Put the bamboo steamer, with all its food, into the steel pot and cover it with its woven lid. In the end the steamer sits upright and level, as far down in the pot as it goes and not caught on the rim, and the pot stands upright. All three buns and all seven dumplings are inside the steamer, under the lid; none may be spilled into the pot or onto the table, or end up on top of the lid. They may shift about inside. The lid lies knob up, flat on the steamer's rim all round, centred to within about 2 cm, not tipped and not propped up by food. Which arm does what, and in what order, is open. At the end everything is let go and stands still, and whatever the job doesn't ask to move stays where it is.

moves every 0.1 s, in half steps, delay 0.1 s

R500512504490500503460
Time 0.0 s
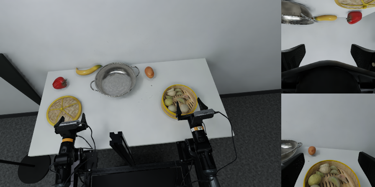C560 R554682336486500599599492514100 L407695323487526596401501486100

R499524508480500504460
R499534512463500507460
R501536512455502511466
R503538512447506514479
R505542512441508514493
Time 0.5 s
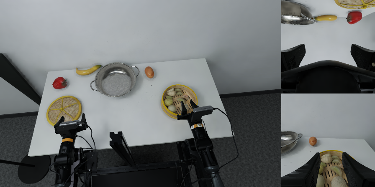C560 R554689338486524596599500514034 L407695323487526596401501486100

R507540515439514511500
R507540515439518510500
R508534521441524508500
R508530525442528504500
R509524541448538496500
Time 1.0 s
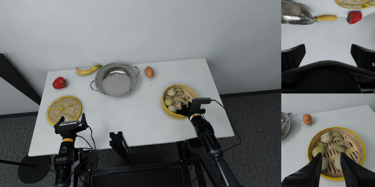C560 R554697341491560580599512502033 L407695323487526596401501486100

R508520555453542490500
R486522583463546487500
R466526604469546486500
R442534612483540489500
R428542611495532490500
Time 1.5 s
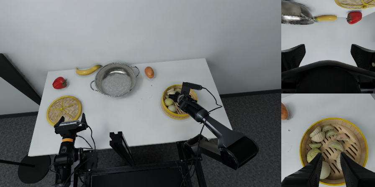C560 R549705357518583553595500468033 L407695323487526596401501486100

R425544591503522492500
R430542577506516494500
R448534556506510496500
R461526545506506498500
R478512526
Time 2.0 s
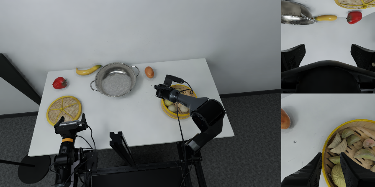C560 R536714371525582551591499458033 L407695323487526596401501486100

R491502517
R497496510
R499496510
R499496508
R499496508
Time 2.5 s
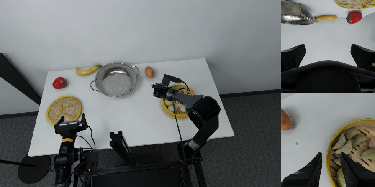C560 R534715373526582552590499457033 L407695323487526596401501486100

R500496506
R500498504
hold
hold
hold
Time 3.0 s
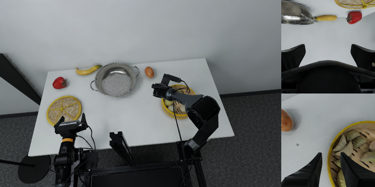C560 R534715374526581553591498458033 L407695323487526596401501486100

R498516504
R496532506
R496552506
R498564504498500498500
R502564498
R504556496
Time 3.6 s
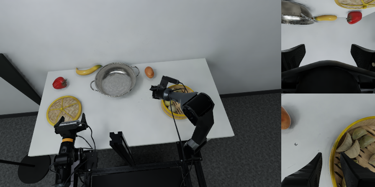C560 R533723375526581553591498458033 L407695323487526596401501486100

R504542494
R504532494
R504520494
R504512494
R504508494
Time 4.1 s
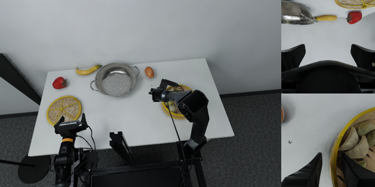C560 R532729376526581553590498457033 L407695323487526596401501486100

R507506492
R507506492
R507504492
R504504494
R504504494
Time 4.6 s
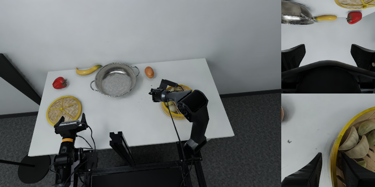C560 R533730375526581553591498458033 L407695323487526596401501486100

R504502496
R504502496
R504502496
R502502496
R502502496
R502502496
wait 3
R500502498500502500467
R500502500500502500467
R498498504502502502482
R496496506502498500493
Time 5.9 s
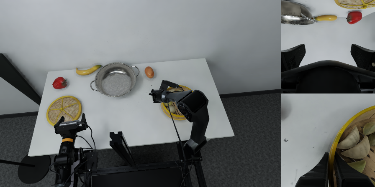C560 R534730374527581552590498456009 L407695323487526596401501486100

R496496506500496500493
R496496506500496500493
R496484506500496498493
R496472506498498496493
R498446506499498492493
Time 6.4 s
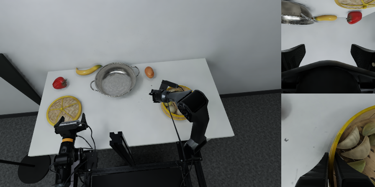C560 R533730374527582551590497457009 L407695323487526596401501486100

R504422506499500490493
R506392506501500490493
R506376506503500492493
R491374511504500494493
R475378516504500494493
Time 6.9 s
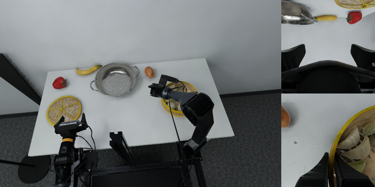C560 R531715375529582549590494457009 L407695323487526596401501486100

R464398519
R462414519
R479444512
R494466506
R504478502
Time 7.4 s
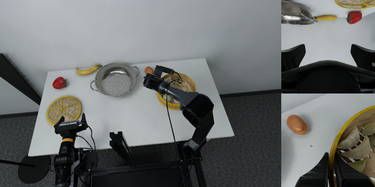C560 R524703378529581550590494457009 L407695323487526596401501486100

R506480504
R506478504
R506478506
R506482504
R504484504
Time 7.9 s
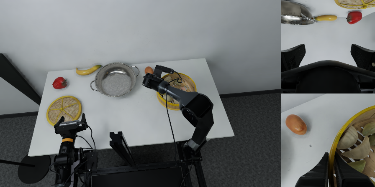C560 R524702378531581549590492457009 L407695323487526596401501486100

R502488504
R502490504
R502492502
R502496500
hold
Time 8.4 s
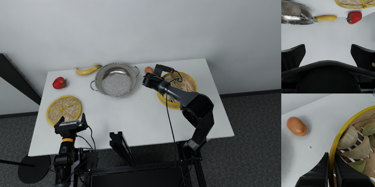C560 R524700378531581550590492457009 L407695323487526596401501486100

hold
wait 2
R486502499498492502493
R474504500498486502493
R446504500500472504493
R420506500500464506493
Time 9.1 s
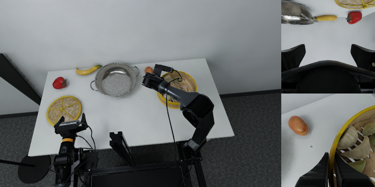C560 R523700378529581551592491461009 L407695323487526596401501486100

R388508502499454508493
R365510502499448510493
R365512502497444510493
R374510501497444510493
R402508499497444508493
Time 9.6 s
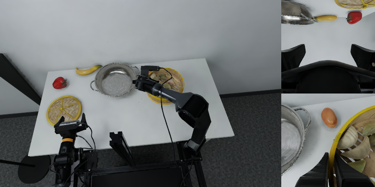C560 R500701378506582558600495498009 L407695323487526596401501486100

R422504500498442506493
R424502500500442506493
R418502502500442506493
R406500503499442508493
R395496504499442508493
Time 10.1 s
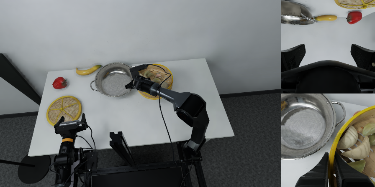C560 R485703377484584552593495537009 L407695323487526596401501486100

R387492506501444510493
R385490505501444510493
R383488505501444512493
R383486505503442512493
R383484503503444512493
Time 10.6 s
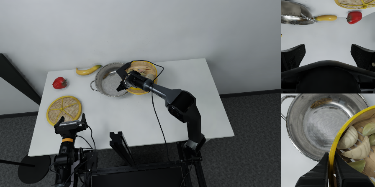C560 R465705376465585538570497571009 L407695323487526596401501486100

R387482504501444512493
R393480504501448512493
R400478503501452514493
R415476506503462514493
R427474507503470514493
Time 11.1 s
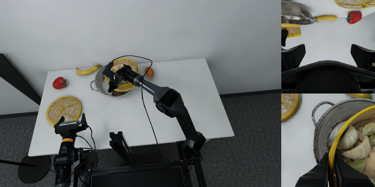C560 R448706375454586521541500591009 L407695323487526596401501486100

R441472508503478514493
R449470508503484516493
R461470507503492516493
R469470508503498516493
R475470510503502516493
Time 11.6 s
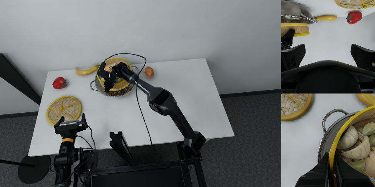C560 R442707375452587512526501597009 L407695323487526596401501486100

R477468510503504516493
R477466510503504516493
R477466510503504518493
R479472510503504516493
R487480509503504510493
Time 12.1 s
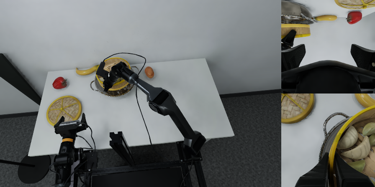C560 R439705375448584513526502596009 L407695323487526596401501486100

R495486508502504506493
R500490506
R500492504
R500492502
R500492502
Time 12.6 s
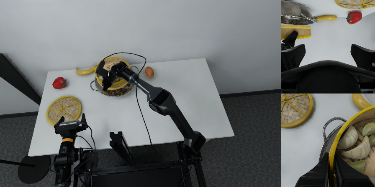C560 R439704376446583514528502596009 L407695323487526596401501486100

R500494500
hold
hold
hold
hold
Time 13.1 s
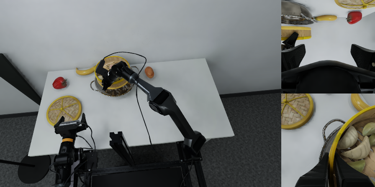C560 R438703377446583514528502596009 L407695323487526596401501486100

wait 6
R504520496502500500493
R507538492504500502493
R504558494506498502493
R498570498506498504493
R496574500
R496574502
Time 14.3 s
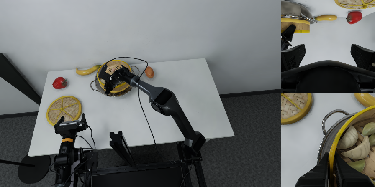C560 R440715375445582515528501596009 L407695323487526596401501486100

R496564502
R496560504
R498552502
R500544502
R500532500
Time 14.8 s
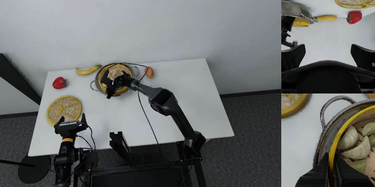C560 R440724375444581516528500596009 L407695323487526596401501486100

R500522502
R500518500
R500516500
R500516500
R500516500
R502514498
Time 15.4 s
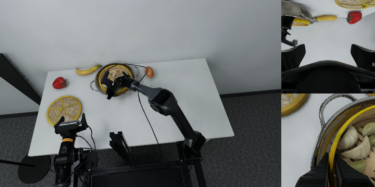C560 R440725375443581517528500596009 L407695323487526596401501486100

R502512498
R502508496
R502506496
R502506496
R502506496
R502506496
R502504496
R500504496
R500504498
R500504498
R500504498
R500504498
hold
R500502498
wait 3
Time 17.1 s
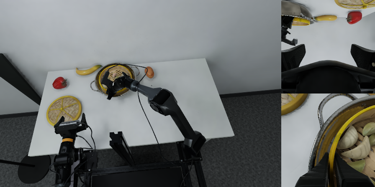C560 R440726375443581517528499596009 L407695323487526596401501486100

R502502500500500498514 L494498504494498500460
R502502502500500498512 L487494509490494497460
R504502502500500498508 L481490515482490495460
R504506500 L479484518481486493470
R504486498 L472484526477484492483
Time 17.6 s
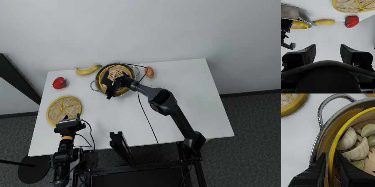C560 R439725376443581517528500596019 L405695324484534593401500483047

R504464498 L468488532473482492495
R504434498 L463496537471482490500
R506410500 L459502539471482488500
R546410497502506502500 L455510541471480488500
R585420494502512502500 L453514545471482488500
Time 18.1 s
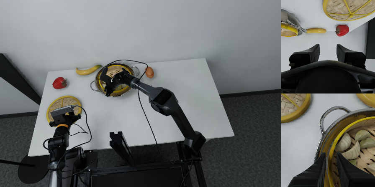C560 R440714376443581517528500596019 L398694331475552582404501471036

R621440497502516504500 L450522546471482488500
R634456502502518506500 L448528546471482488500
R636462500503518508500 L445536544473482486500
R635462498503520508500 L443542544473480486500
R635460496503520508500 L443548540475482488500
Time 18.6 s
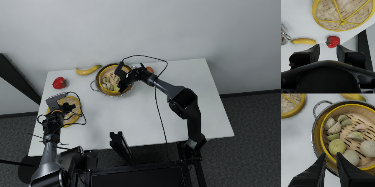C560 R465701374444579523539500592019 L388699340471570565409501459036

R635462496503520508500 L443550538477482486500
R637462494504518506500 L444556530477482486500
R637464494504518506500 L444556528477482486500
R623468493502516506500 L452554523479484488500
R607476490500514506500 L459550517483486489500
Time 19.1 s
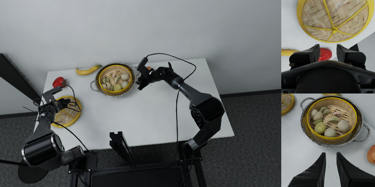C560 R493691374444575534551500586019 L376711347472583547414500448036

R581486488498510504500 L469540512488490493500
R563492489498506502500 L475530508492492495500
R535498491 L484518505496496498500
R517504491 L490506505
R505508492 L494500506
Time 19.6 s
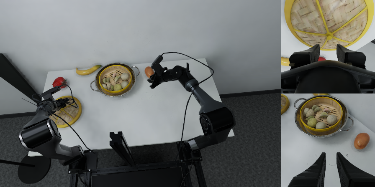C560 R508687373444574538557500582019 L371718348473588538417499444036

R502508494 L496498506
R502508494 L496498506
R502508494 L496498506
R502506496 L496498504
R500504498
hold
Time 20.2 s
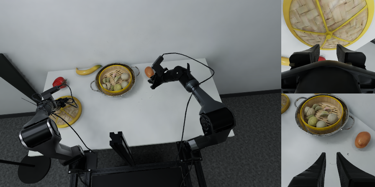C560 R508687372444574537557501582019 L371718349473588539418499443036

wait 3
L500516500
L502530500
L502540498
L504546494
L506540496
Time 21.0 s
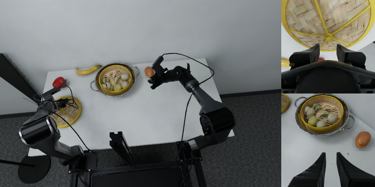C560 R508688372444574537557502582019 L370722350472587540418499443036

L506532496
L506520496
L506512494
L506508494
L508506495
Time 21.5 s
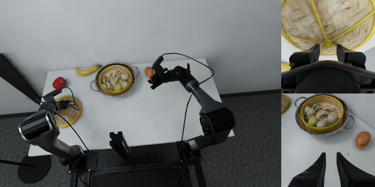C560 R508688372444574537557502582019 L369726350472587540418500443036

L508506495
L508506495
L506506494
L504504496
hold
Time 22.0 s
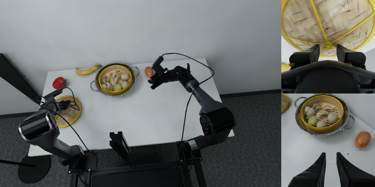C560 R508688372444574537557502582019 L370727349472588539418500443036

hold
hold
hold
L500500500500500498464
L500500500500500498464
L500500500498500500479
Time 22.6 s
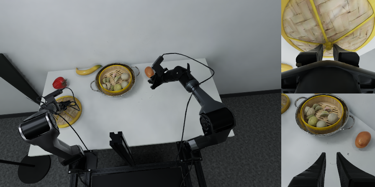C560 R508688372444574537557502582019 L371727349473588539418500443017

L500500500498498500488
L498500500500498498488
L498500500500500498488
hold
hold
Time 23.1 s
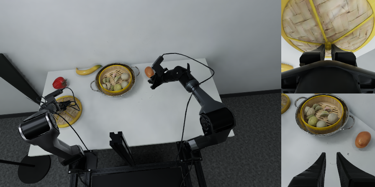C560 R508688372444574537557502582019 L371727349473588539417500444013

hold
hold
L498478498500498500490
L498458498
L500420498500496500490
L498388504
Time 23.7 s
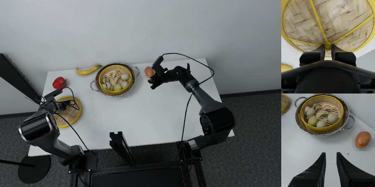C560 R508688372444574537557502582019 L371725348475590537418500443013

L513360519506504504490
L528348526506510504490
L559376543504524504490
L584408554504534504490
L605446566504544504490
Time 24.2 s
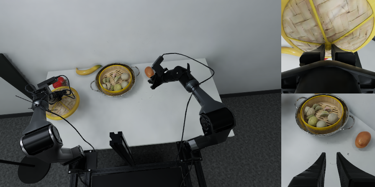C560 R508688372444574537557502582019 L377701354477589539414501448013

L615468573504548504490
L624482581504550504490
L630492586504552504490
L634494588504550504490
L634492588506548504490
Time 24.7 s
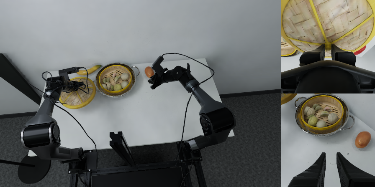C560 R508688372444574537557502582019 L402698369492590544402501479013

L636492590506544502490
L636492588506542502490
L636492588504540502490
L636490588504538502490
L624490579506532502490
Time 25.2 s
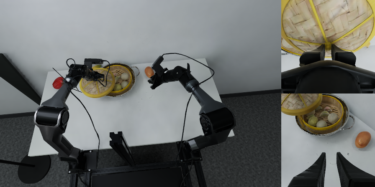C560 R508688372444574537557502582019 L430699387505590544400501509013

L613490571506528502490
L590490555506522502490
L573486546504516500490
L542484527504510500490
L521484514506506500490
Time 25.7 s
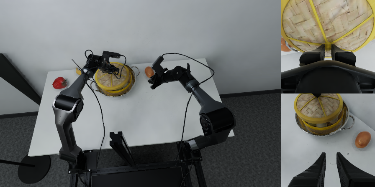C560 R508688372444574537557502582019 L451701400511590542403501525013

L508484507506504500490
L506482504506504500490
L506482504506504500490
L506482504508502501490
L506484504506502500490
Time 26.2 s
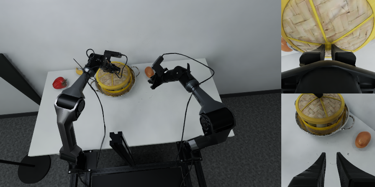C560 R508688372444574537557502582019 L451701401511590542403500526013

L506486504
L502486504
L500488504
L500490502
L500492502
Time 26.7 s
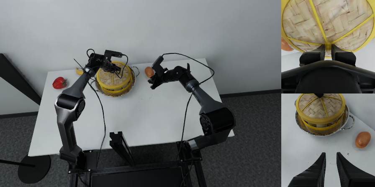C560 R508688372444574537557502582019 L452700401512590543404500526013

L500494502
hold
hold
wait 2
L504520496502500500490
L507542490504500500490
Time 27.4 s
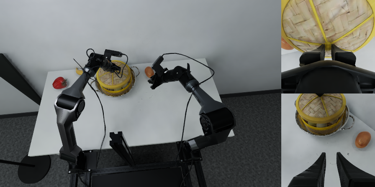C560 R508688372444574537557502582019 L452700401512589544404500526013

L507550490
L505548492
L500530496
L498518498
L498512498
